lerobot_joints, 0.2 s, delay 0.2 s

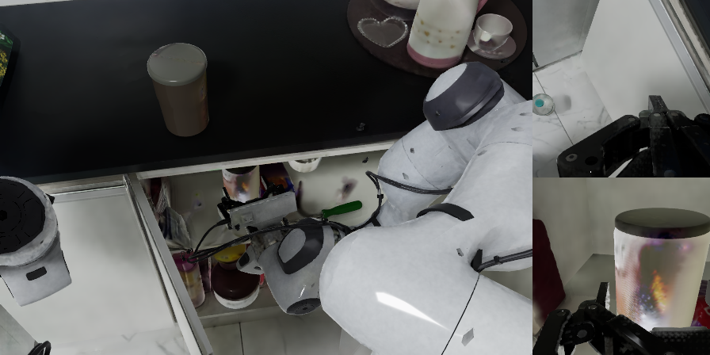R joints -52 89 31 -119 141 102 -43, 570 -165 136, 99 5 -14, 5 -100 1, 88. L joints 10 -16 -3 -166 112 172 18, 378 216 410, 52 20 -83, 74 -59 32, 0. Camera -122 -2 1096, 57 -18 -80, -31 -95 -1
{"right_j1.pos": -51.6, "right_j2.pos": 88.7, "right_j3.pos": 31.2, "right_j4.pos": -118.7, "right_j5.pos": 141.3, "right_j6.pos": 102.1, "right_j7.pos": -43.1, "right_grip.pos": 100, "left_j1.pos": 10.1, "left_j2.pos": -15.6, "left_j3.pos": -3.1, "left_j4.pos": -166.3, "left_j5.pos": 112.1, "left_j6.pos": 172.3, "left_j7.pos": 18.2, "left_grip.pos": 0}

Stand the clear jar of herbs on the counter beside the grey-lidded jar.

{"right_j1.pos": -45.8, "right_j2.pos": 87.9, "right_j3.pos": 31.3, "right_j4.pos": -112.8, "right_j5.pos": 145.8, "right_j6.pos": 103.6, "right_j7.pos": -39.1, "right_grip.pos": 100, "left_j1.pos": 10.1, "left_j2.pos": -15.6, "left_j3.pos": -3.1, "left_j4.pos": -166.3, "left_j5.pos": 112.1, "left_j6.pos": 172.3, "left_j7.pos": 18.2, "left_grip.pos": 0}
